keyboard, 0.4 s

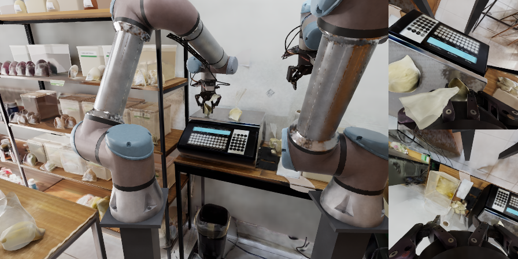R 456 180 937, 23 91 35, -97 23 5, 88. L 72 362 1193, 0 100 10, -100 0 -2, 41. Camera 578, 0 37 93, 100 0 0

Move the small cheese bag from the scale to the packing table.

R> x1 L> a44 r41 s62 q20 x39
